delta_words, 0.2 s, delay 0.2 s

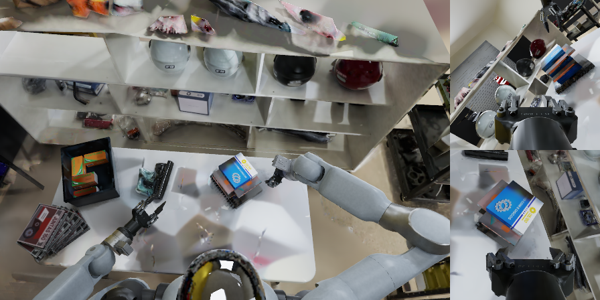R 200 1080 520, -27 88 40, 37 -29 88, 87. L -237 1071 393, 58 16 80, 44 77 -47, 48. Camera 1294, 1 87 50, 100 -1 0

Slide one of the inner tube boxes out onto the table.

R left 37 up 4 near 1 tipnear 2 ccw 10 tipright 6 close 1 L right 50 down 26 away 22 tipaway 8 cw 5 tipleft 6 close 6
